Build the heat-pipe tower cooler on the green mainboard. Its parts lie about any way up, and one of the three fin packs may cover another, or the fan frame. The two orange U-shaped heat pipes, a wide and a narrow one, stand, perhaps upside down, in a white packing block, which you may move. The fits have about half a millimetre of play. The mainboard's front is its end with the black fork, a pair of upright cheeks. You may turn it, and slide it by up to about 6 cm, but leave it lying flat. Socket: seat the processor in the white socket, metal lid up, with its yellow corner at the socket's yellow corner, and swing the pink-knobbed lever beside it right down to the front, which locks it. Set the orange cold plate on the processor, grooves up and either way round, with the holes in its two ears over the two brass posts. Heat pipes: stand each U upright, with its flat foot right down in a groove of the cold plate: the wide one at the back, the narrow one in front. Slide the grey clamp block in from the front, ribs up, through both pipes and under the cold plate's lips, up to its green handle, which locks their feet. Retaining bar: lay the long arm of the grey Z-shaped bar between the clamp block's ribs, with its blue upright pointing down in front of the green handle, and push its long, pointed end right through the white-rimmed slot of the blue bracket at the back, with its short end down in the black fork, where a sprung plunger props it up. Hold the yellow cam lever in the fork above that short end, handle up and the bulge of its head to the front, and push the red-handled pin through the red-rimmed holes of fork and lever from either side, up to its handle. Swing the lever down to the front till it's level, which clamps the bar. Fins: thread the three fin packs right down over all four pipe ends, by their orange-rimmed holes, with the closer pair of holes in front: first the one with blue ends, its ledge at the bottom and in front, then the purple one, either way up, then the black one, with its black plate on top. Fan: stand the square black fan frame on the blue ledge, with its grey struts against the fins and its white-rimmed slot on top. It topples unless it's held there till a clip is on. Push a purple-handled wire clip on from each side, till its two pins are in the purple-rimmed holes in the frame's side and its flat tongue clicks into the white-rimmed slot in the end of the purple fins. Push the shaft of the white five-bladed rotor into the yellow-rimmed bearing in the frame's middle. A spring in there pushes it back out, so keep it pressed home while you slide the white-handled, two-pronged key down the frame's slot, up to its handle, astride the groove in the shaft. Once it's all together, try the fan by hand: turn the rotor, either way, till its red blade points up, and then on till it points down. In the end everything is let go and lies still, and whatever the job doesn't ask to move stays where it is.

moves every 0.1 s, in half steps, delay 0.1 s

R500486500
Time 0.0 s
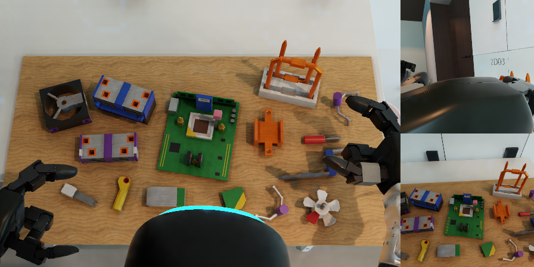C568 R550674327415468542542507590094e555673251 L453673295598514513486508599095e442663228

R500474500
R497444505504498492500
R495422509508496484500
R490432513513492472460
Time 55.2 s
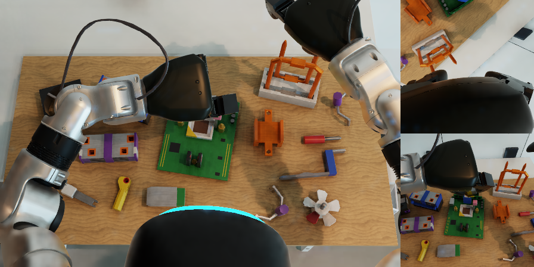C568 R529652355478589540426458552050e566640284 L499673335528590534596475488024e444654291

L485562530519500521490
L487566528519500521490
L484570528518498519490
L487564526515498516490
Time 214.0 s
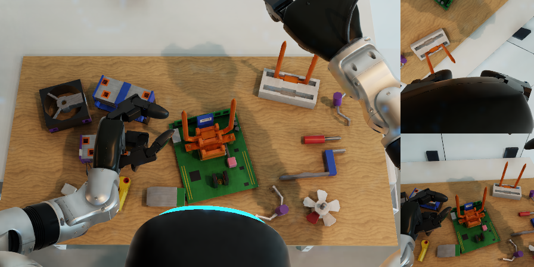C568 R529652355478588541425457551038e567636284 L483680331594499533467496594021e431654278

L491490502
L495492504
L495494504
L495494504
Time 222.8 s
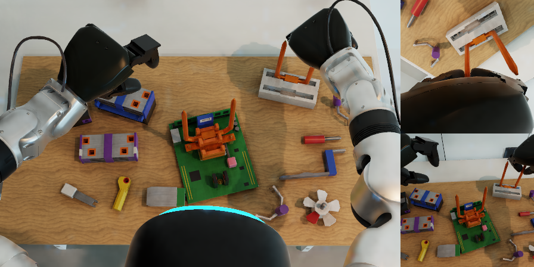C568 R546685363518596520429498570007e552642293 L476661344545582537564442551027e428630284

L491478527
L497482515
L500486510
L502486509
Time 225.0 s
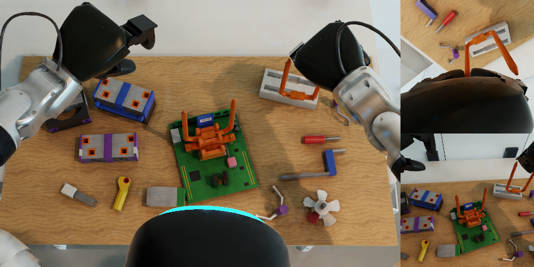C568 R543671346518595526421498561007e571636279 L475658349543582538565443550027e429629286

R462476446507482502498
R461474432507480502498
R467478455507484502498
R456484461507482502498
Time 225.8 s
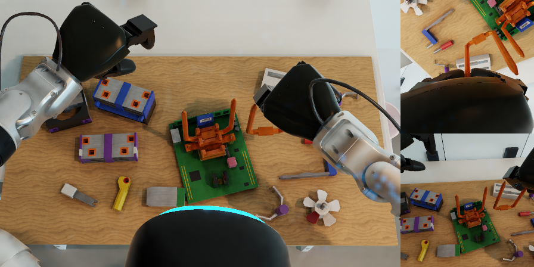C568 R528667329510594531409495542007e574635274 L475658349543582538565443550027e429629286

R438504496496482501498
R425508499493478501498
R438516509492484499498
R451520519493488498498
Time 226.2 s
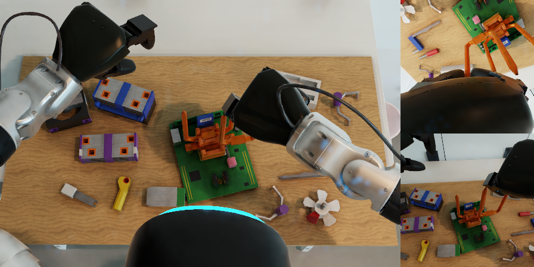C568 R518668328506595529406496533007e571637278 L475658349543582538565443550027e429629286

R463520522494492499498
R471518521496494498498
R475514517
R478508515498496501498
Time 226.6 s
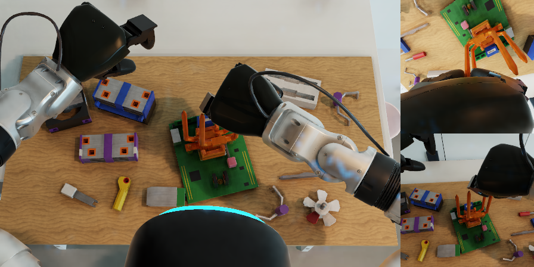C568 R511672331505597525404498527007e566640284 L475658349543582538565443550027e429629286

R486504511
R491504507
R493508503
R493510501
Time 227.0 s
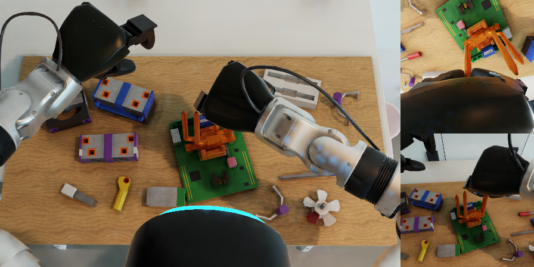C568 R509673333505597524404499527007e564640286 L475658349543582538565443550027e429629286

R494514499
R496512501
R494506502
R494500502
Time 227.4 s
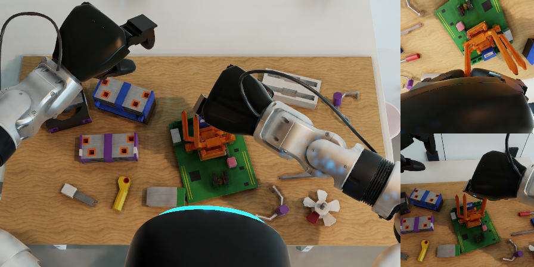C568 R509676332505597524404499526007e563641285 L475658349543582538565443550027e429629286

R494498499
R496498501
R496498501
R496496501
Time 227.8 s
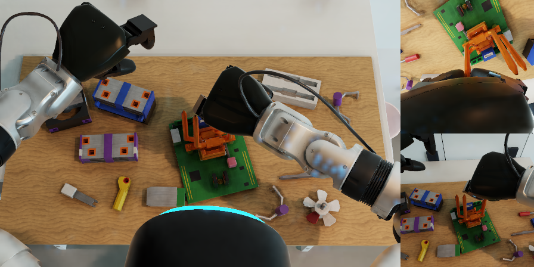C568 R509676332505597524403498526007e563642286 L475658349543582538565443550027e429629286

R498496501
hold
hold
hold
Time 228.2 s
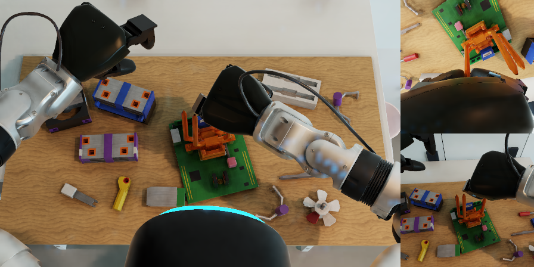C568 R509676333504597525404498526007e563642286 L475658349543582538565443550027e429629286

hold
R497504500498498497498
R497506500497498493498
R498508501495498491498
R498510501494500489498
R498510501494500492498
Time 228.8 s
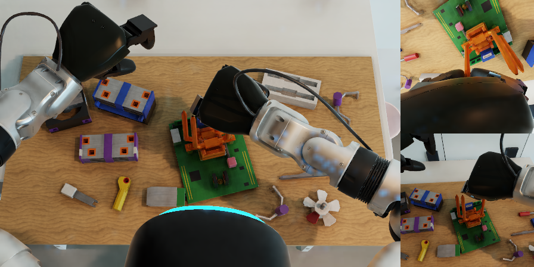C568 R508677333508597523403502525007e562642287 L475658349543582538565443550027e429629286

R500512500496500495498
R503512500
R503512500
R502514499
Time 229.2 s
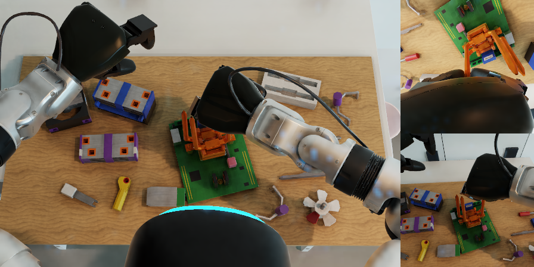C568 R508678333509597522403503525007e561642287 L475658349543582538565443550027e429629286

R502514499
R502514499
R502514499
R502512499
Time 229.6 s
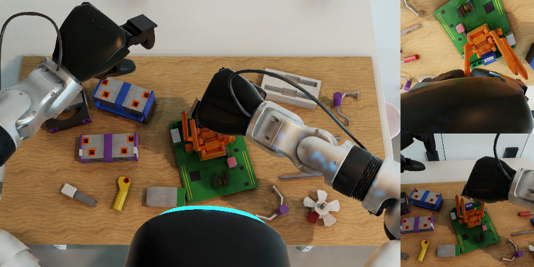C568 R508680333509597522403503525007e561643287 L475658349543582538565443550027e429629286

R502508499
R502506499
R502506499
R503506498
R503506498
R503504498
R503504498
R500504497
R502504499
R502504499
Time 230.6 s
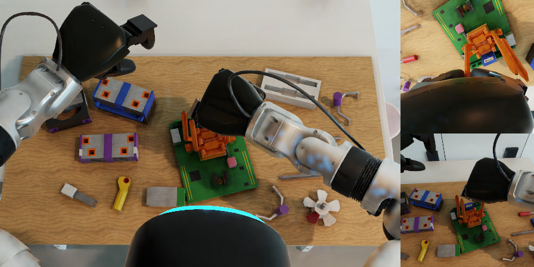C568 R508680333509597522403503525007e561643287 L475658349543582538565443550027e429629286

hold
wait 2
R500500500500500500525
R499500498500500500525
R500498500501500502516
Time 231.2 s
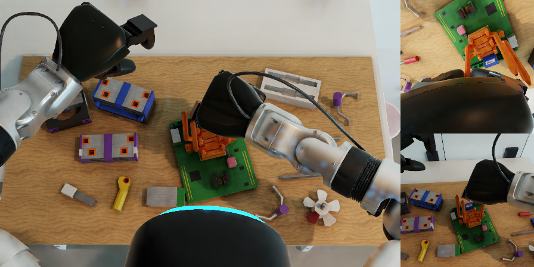C568 R508681332511597521403505525013e561643287 L475658349543582538565443550027e429629286

R498496501501500502512
R497488500501500502509
R496480498501500502507
R493468495501500502506
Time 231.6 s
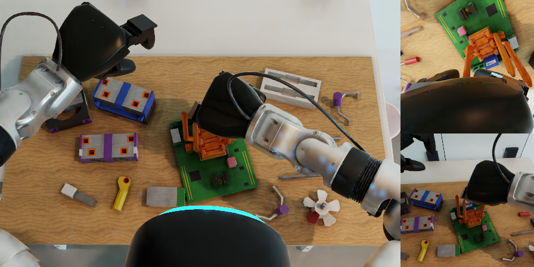C568 R508681332510597521403505525019e561643287 L475658349543582538565443550027e429629286

R493460495501500502506
R495456494501500502506
R495456494501500502505
R496470495500500503505
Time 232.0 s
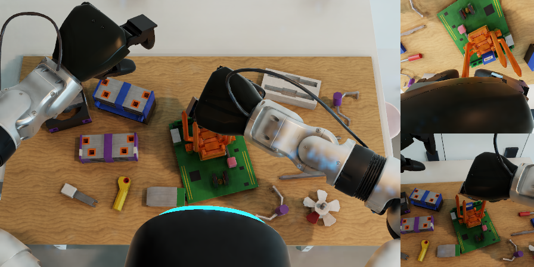C568 R508674331511597522403505524020e562641287 L475658349543582538565443550027e429629286

R498484497500500503505
R500494500500500500505
R500494500500500500505
R501496502500500500505
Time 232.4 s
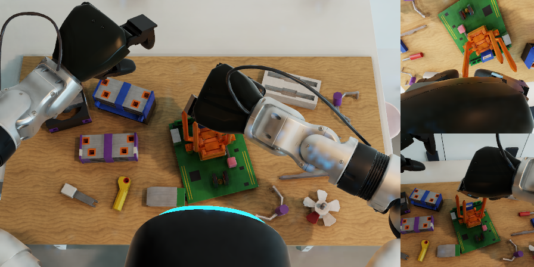C568 R507673331510597522403505524020e562640287 L475658349543582538565443550027e429629286

R498496501500500500505
R498496501500500500505
R501496502500500500505
R500498500500500500505
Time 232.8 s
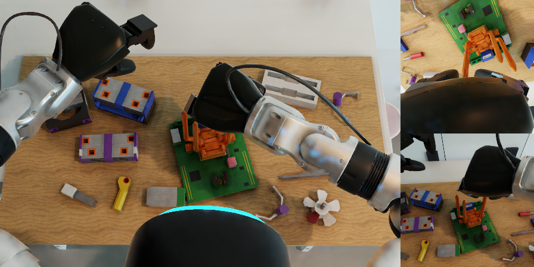C568 R507672331510597522403505524020e562640287 L475658349543582538565443550027e429629286

R500500500500500500505
R500500500500500500505
R500500500500500500505
R500500500500500500505 L483518485493510503540
R500500500501500502505 L463536470484520505540
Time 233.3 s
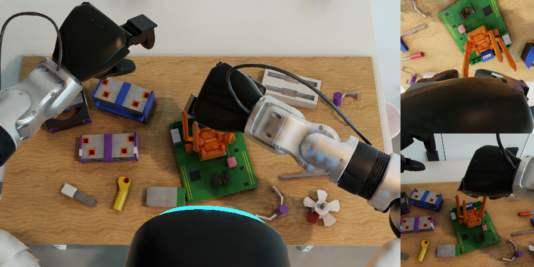C568 R507672331510597521403505524021e562639287 L475658348544582537565443550035e429630286

R500500500500500500505 L461538467482520507540
R500500500500500500505 L459546461479522509536
L459552456476526509527
L467544465481520508518
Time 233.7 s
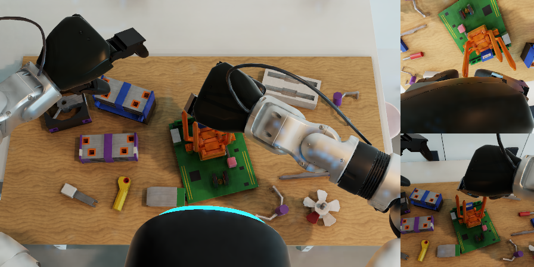C568 R507672331510597522403504524021e562639287 L468664342544587522574451546071e429630285

L476548460478522507512
L480554452473526508508
L483564444470532511506
L488566443469532512505
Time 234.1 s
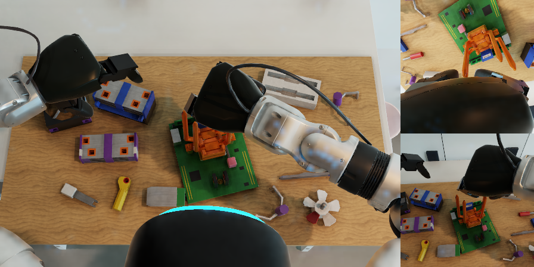C568 R507672331510597522403504524021e562639287 L465672336542591503583461539079e431633288

L498566440469530512505
L504566441469530512500
L515564442469530512500
L523564443470530514500
